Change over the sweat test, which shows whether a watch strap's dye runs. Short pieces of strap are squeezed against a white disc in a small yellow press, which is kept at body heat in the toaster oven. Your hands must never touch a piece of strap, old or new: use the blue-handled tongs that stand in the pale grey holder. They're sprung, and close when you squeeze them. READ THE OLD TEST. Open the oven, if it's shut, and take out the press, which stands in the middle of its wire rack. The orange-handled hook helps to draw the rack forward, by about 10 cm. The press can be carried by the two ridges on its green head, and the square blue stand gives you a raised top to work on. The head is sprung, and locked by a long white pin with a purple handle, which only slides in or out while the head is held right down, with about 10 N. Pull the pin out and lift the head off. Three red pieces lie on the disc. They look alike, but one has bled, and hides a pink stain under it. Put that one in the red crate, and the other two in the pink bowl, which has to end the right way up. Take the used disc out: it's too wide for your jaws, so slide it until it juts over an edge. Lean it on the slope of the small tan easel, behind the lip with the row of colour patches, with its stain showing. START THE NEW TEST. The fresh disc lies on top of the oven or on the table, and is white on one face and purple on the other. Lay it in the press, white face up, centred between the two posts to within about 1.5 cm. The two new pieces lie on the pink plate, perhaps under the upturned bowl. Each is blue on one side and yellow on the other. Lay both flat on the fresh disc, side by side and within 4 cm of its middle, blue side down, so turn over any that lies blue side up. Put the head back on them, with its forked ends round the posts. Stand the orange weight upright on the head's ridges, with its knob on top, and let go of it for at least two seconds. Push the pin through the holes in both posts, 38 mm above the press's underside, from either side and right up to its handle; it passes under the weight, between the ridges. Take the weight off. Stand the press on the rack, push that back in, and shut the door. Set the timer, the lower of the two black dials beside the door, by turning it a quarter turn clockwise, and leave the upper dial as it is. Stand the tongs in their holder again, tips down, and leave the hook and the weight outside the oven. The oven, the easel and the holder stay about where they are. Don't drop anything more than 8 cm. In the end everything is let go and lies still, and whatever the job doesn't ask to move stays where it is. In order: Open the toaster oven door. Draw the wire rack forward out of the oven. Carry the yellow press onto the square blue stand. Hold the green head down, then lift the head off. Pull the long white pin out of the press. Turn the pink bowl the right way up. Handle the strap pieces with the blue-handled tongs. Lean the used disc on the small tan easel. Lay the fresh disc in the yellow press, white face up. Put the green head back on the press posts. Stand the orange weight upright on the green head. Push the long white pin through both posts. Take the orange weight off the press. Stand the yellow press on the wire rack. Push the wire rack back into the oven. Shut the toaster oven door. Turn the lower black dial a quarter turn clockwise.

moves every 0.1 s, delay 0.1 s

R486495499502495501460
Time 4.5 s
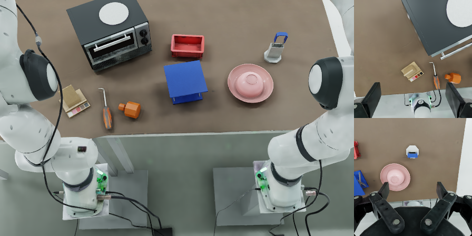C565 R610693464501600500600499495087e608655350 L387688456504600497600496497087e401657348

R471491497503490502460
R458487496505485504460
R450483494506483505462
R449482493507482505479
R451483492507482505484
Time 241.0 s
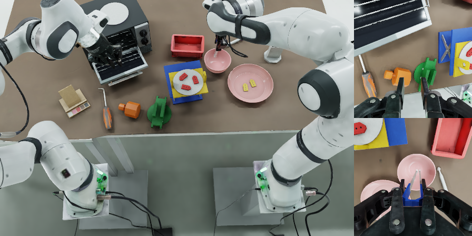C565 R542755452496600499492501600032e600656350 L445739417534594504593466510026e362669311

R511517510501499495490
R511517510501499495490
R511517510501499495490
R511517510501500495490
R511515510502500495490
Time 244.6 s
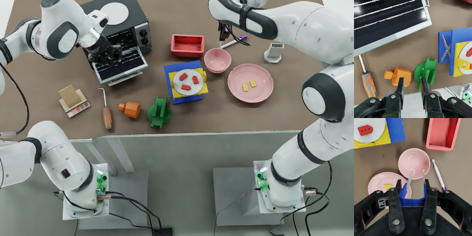C565 R543734451499600502498498600044e603655345 L445739417534594504593466510026e362669311

R465452448501510511500
R464466446500509511500
R465478446500508511500
R469488448499507510500
R471498448498507510500
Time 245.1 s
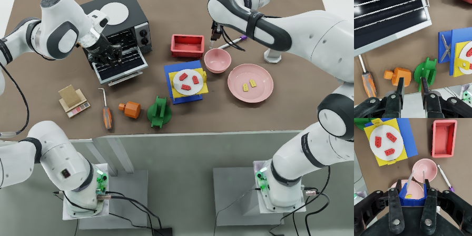C565 R533720437492600505510496599044e608654335 L445739417534594504593466510026e362669311

R471503449499506511500
R470506450499506511500
R471513453500507511500
R472519454500507512500
R474523457500507512500
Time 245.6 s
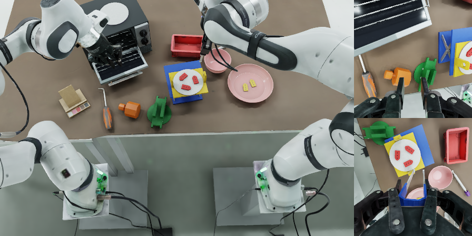C565 R523721421487599505518497598044e612654327 L445739417534594504593466510026e362669311

R482518467500505510500
R488520475500504509500
R491521482500503508500
R492522485499503508500
R492520486499502508500
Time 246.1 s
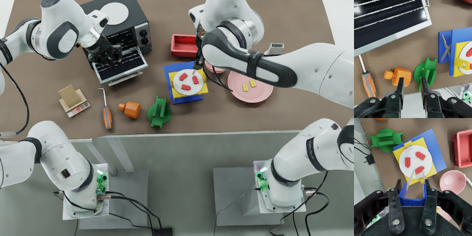C565 R519729412483598507524498597044e614655322 L445739417534594504593466510026e362669311

R493517488499502507500
R494513490500501507500
R495510491500501507500
R495509491500501506500
R495509491499501506500
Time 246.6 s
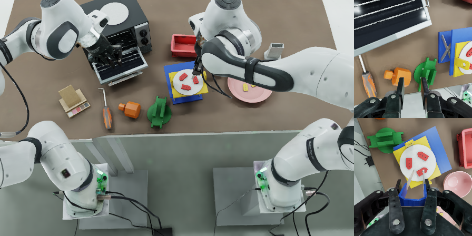C565 R518735411482598507525498597044e614655322 L445739417534594504593466510026e362669311

R494508491499501506500
R494508492500501506500
R494505493500501506500
R494503493500501506500
R494501493499501506500
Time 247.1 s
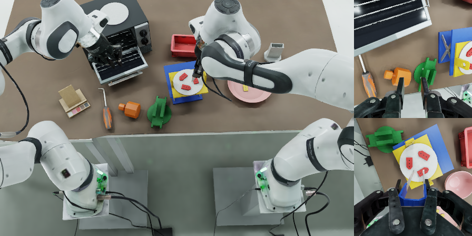C565 R519738411482598507525498597044e614655322 L445739417534594504593466510026e362669311

R494499493499500506500
R494499493499500506500
R494499493499500506500
R496499494500500505500
R499499496500500504500
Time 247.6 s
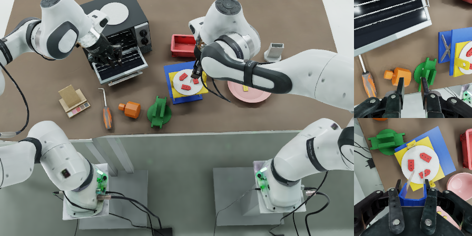C565 R517739410479598506526500596044e615655321 L445739417534594504593466510026e362669311

R501499497
R502499499
hold
hold
hold
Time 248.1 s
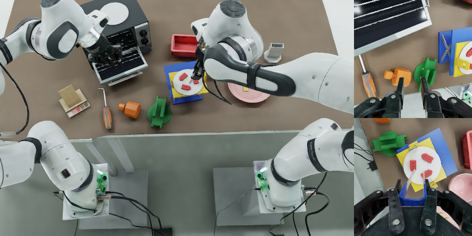C565 R517738409476597506526500596044e616656320 L445739417534594504593466510026e362669311

R498501501
R498501501
R498501501
R499501501
R499501502
R497501501
R496501501
R496501501
R497501501
R497505501
R497509502
R497513501
R498516501
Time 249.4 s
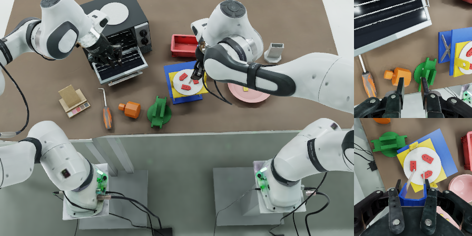C565 R517739409476597506526500597044e616656320 L445739417534594504593466510026e362669311

R498513501
R498509501
R498504500
R498502500
R498502500500499500460
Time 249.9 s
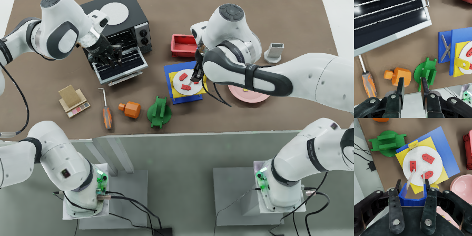C565 R517742409476597506526500596044e616655321 L445739417534594504593466510026e362669311

R498502500500500499460
R498502500500500499460
R499501500500500499468
R499501501500500500468
R499500501501500500468
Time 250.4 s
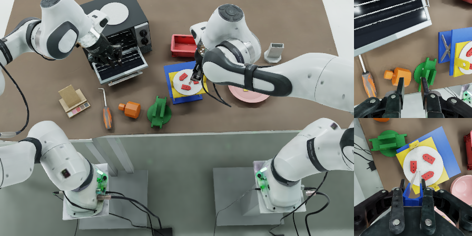C565 R517743409476597506526501597032e615655321 L445739417534594504593466510026e362669311

hold
hold
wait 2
R502486501
R502472501
R504457504500500499490
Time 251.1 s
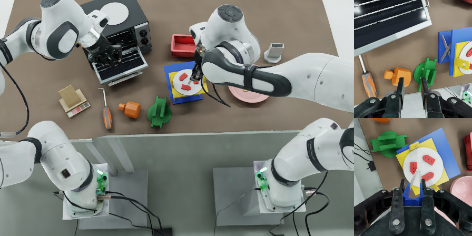C565 R515741409476597507525500597032e615655321 L445739417534594504593465510026e362669311

R509445506499499498490
R522443522499496495490
R534445538500492492490
R541461547501491491490
R540477550500491490490
